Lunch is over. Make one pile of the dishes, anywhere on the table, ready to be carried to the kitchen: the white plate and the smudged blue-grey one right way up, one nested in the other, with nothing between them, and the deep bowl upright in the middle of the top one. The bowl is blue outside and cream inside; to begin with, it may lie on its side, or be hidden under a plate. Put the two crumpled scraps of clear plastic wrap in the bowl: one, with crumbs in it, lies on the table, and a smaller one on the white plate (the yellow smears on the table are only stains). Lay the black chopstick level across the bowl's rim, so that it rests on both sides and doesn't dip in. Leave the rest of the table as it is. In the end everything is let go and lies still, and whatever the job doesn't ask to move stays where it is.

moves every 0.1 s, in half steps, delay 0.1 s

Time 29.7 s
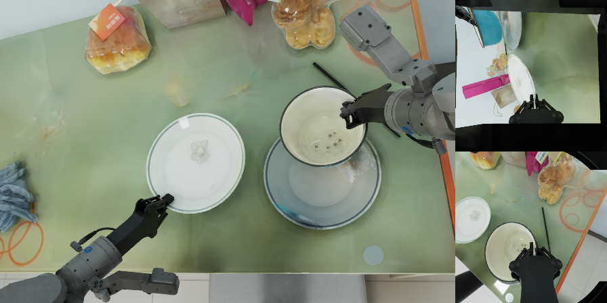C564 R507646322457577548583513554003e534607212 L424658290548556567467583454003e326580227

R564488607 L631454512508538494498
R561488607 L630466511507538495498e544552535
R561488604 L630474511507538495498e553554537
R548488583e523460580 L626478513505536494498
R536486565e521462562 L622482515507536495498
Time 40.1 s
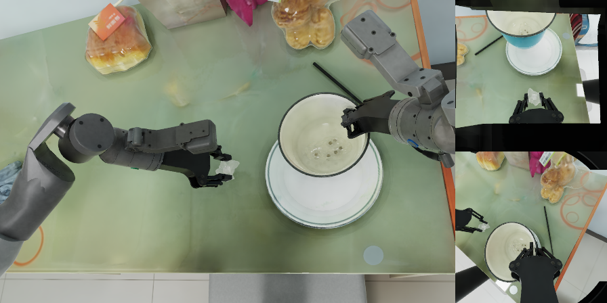C564 R505642314457576548583513554003e537604204 L450657302557582501502500400032e355603247

hold
hold
R488514480497500503498
R476526461495500506498
R479542463495500506498
R487548478
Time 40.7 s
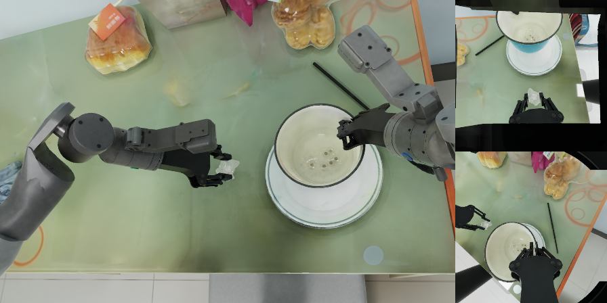C564 R502645310455576547583515554003e535605200 L450657302558582501502500400032e354603247

R495546488
R495538493
R498520499499500502528
R498508499499500502528
R500504500500500500521
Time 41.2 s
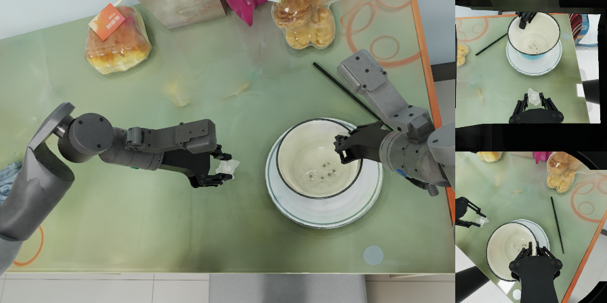C564 R501653308454576547583517554017e532605198 L450657302558582501502500400032e354603247

hold
hold
hold
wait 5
R506474492 L525470498500502500500
R512448486 L551442496500506500500
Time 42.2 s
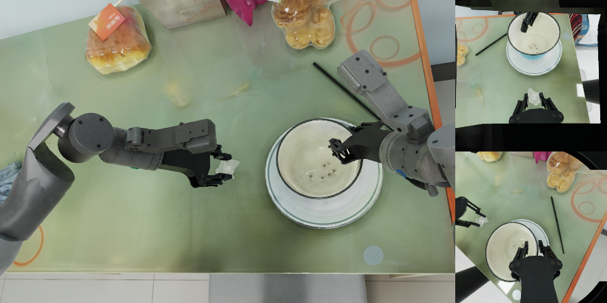C564 R501653308454576546583517554029e532605198 L451656302557582501502500400032e356603248

R523430491500498497500 L589416492501512498500
R531430498501498496500 L608410490503516500500
R548460530503496487500 L625426489503518500500
R558492558504492480500 L630452490503518500500e596472579
R561528568504492480495 L604482489500514500500e578474559
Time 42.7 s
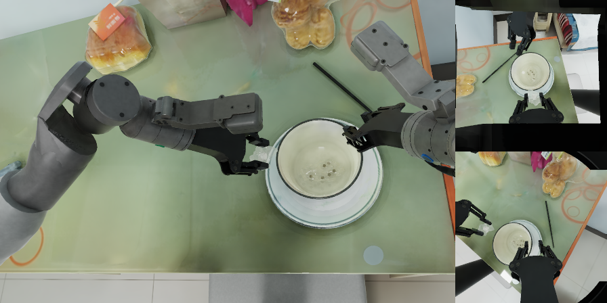C564 R509641310458578546582512556029e539602200 L475638299558581495491500400032e370601262

R555550565506494481495 L575502496502510501500
R540550545502496486495 L537508497500506503500
R527536531501496490500 L513504498
R514518517
R506504505
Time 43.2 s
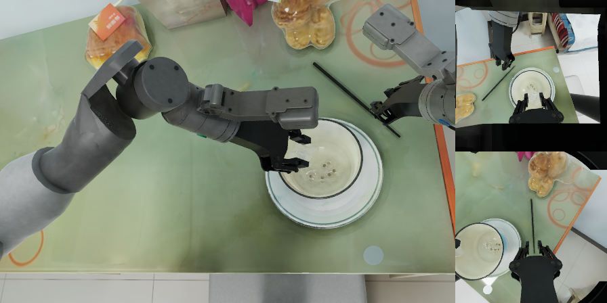C564 R519651321466582546580500560024e544601212 L488637298557582491485500401032e381597269

R503498503
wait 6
R479522524 L510524503
R460544550 L520548507
R437566570500500503494 L526574501
R432576579500500503494 L525586498
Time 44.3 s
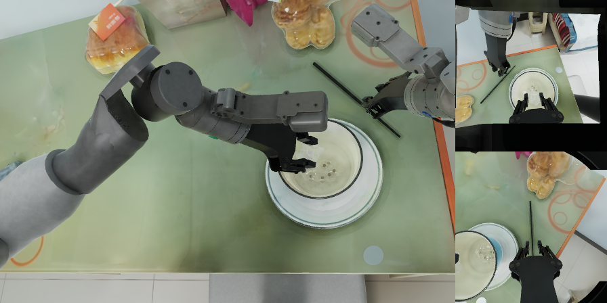C564 R515657329467582546580499560023e541603218 L491644299557582492484501401032e384599268

R448570555497500503493 L519574493
R471558531 L512556495
R491538513 L507528498500500500525
R490522505 L500510497500498500525
R495508503 L501500498500498500518
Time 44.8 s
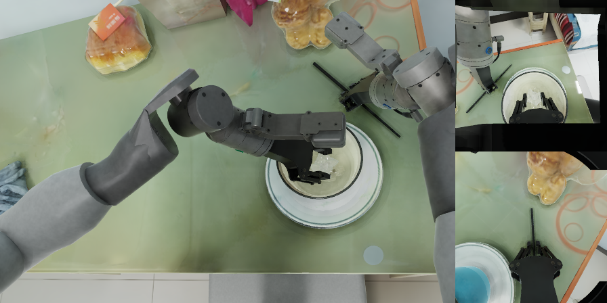C564 R507671339466582546580500560015e532607229 L495657298557582491484500401046e389602265

R496506499 Le495494509
R495506496500500500494 Le495492509
R497506495500500500494 L495502503
R497506495499500502493
R495506496499500502494
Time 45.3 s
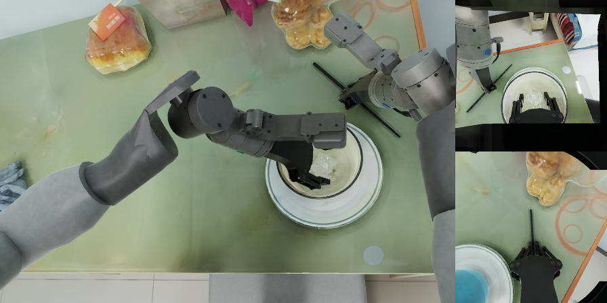C564 R507672339466582546580499560008e532608229 L495657298557582492485501401056e388602266

R497504497500500500495
R497502497
R498502496
R500502497
R498502499500500500504
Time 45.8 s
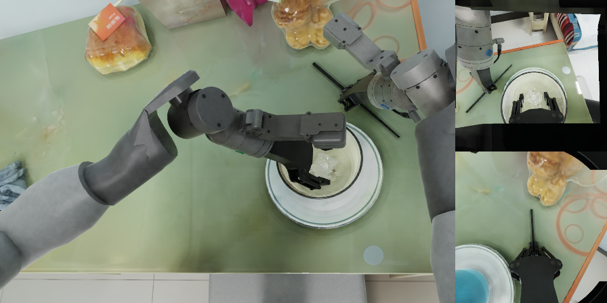C564 R507672339466582547580500560004e532608228 L495657298557582492485500401056e387601266

R500502500
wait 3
R500474497 L493472502
R500446497 L486444504
R493416484503492500500 L478410507
R485402466503488500500 L471392509
R474406441503482500500 L446414514
R466408429504478498500 L420444516
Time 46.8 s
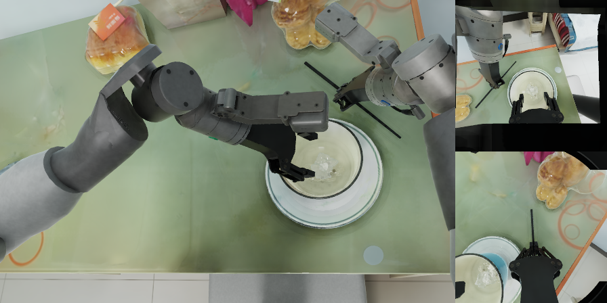C564 R503657332462582543577502564004e537605224 L489640298556582491485499401056e381597270

R464422416503476497500 L395472518
R459428410504476498500 L385480518
R460444408503476500500 L385486518501500498505e398464481
R460454411503476500500 L392488516500500500505e405458479
R471466433501480498500 L415492517
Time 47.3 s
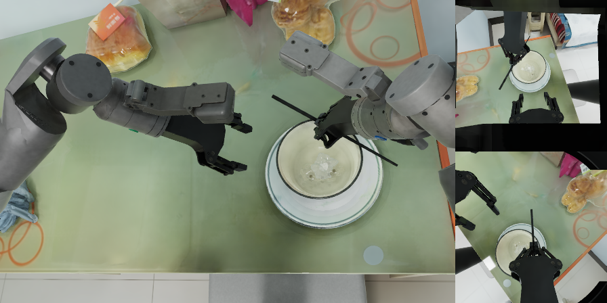C564 R493641309455582535562501578004e547599212 L462633302557582491485499401059e359591268

R478474449501484498500e527472478 L440494509
R490484478503492500500 L472494505
R498492496 L492498503e490490499
R500494503 Le495492503
R500492503
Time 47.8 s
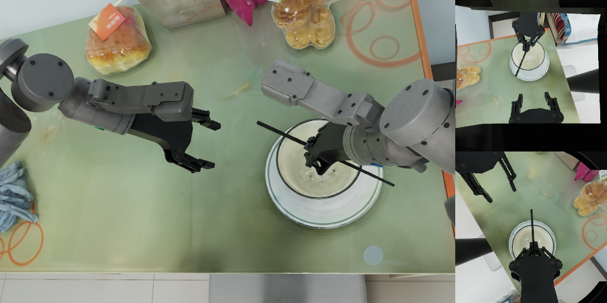C564 R489638300452582530555501584004e551595207 L452632303557582491485500401061e350586265

R500492506
R500494503
R500496503
hold
hold
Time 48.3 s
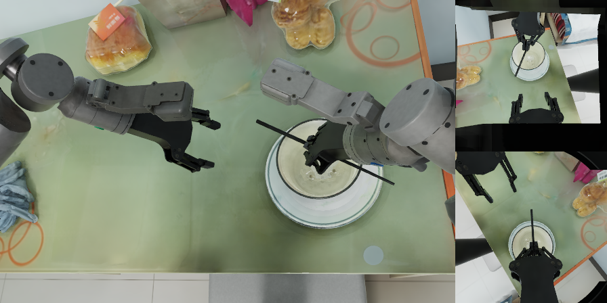C564 R489637301452582531555501584004e550595207 L452632304557582491485500401061e350586265

hold
R500522497
R498544493
R496554489
R497546492
R498526496497502500516
R498510496497502500516
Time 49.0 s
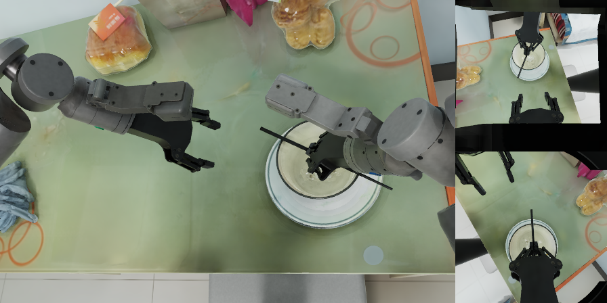C564 R489645300452582532555500584006e549596205 L452632304557582491485500401061e350586265

R500504497500500500512
hold
hold
hold
hold
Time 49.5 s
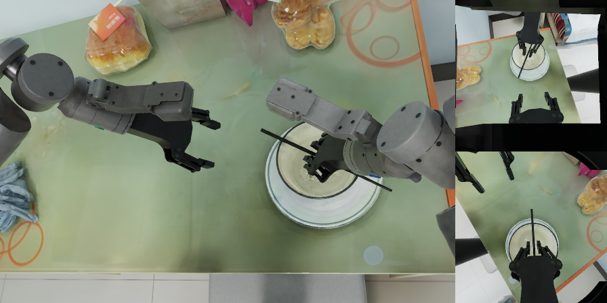C564 R488646300452582532555500584019e549596204 L452632304557582491485500401061e350586265

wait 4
R500470500
R500440500
R531434500501500498509
R561446497501500498509
R599468492501500498520
R618482488501500498516e546432458
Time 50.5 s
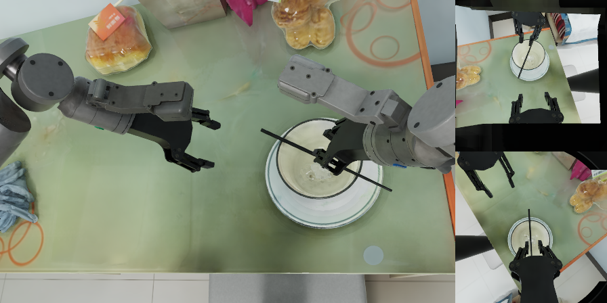C564 R496634299451582531555501584029e553591203 L452632304557582491485500401061e350586265

R631492485500502497523e545426460
R626494484498502496515
R595498487497502497515
R569498493498502499508e520456488
R534498495498500499505e520464496
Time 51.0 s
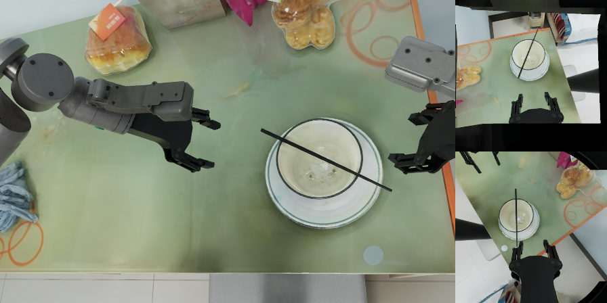C564 R522631296451581532555500584058e560579195 L452632304557582491485500401061e350586265

R517504496
hold
hold
hold
hold
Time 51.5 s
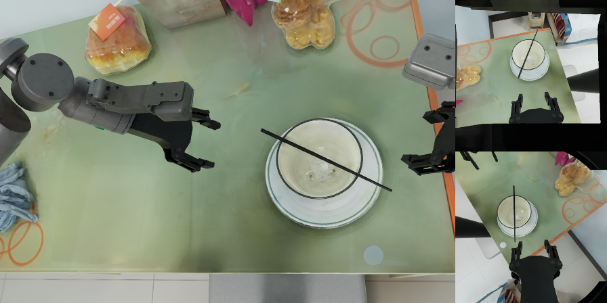C564 R526631295452582531555500583061e562575195 L452632304557582491485500401061e350586265

hold
hold
hold
hold
hold
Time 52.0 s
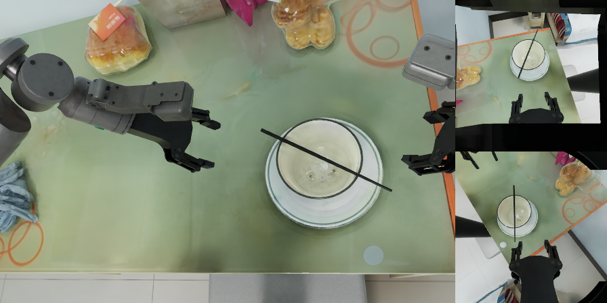C564 R526631295452582531555500584061e562575195 L452632304557582491485500401061e350586265

hold
hold
hold
hold
